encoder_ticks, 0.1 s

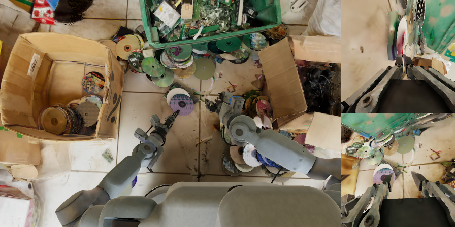R joints -46 54 -33 102 85 -11 46, 417 -42 135, 53 26 -81, 0 -95 -31, 49. L joints 70 -52 18 -80 -117 -4 12, 378 105 63, 71 -50 -50, 41 -29 86, 5. Camera 136 131 1347, 18 1 -98, 0 -100 -1
1521,2659,1669,3206,3010,1922,2575,49,2842,1459,2248,1135,713,1998,2186,5

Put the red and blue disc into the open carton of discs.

1520,2659,1669,3207,3010,1923,2575,50,2868,1479,2214,1060,721,1994,2137,0
